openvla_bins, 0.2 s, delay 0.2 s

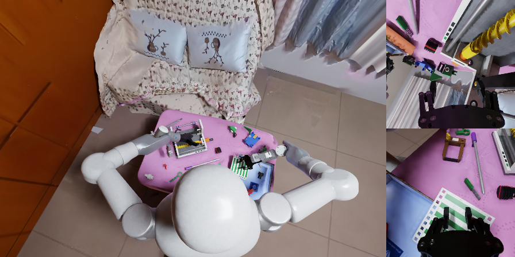R 288 223 1168, -81 38 45, -25 -91 32, 28. L 5 72 1190, 70 15 69, -51 -57 64, 68. Camera 1262, -2 -37 -93

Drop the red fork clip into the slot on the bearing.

144 146 123 128 131 123 100 124 127 125 119 133 114 255
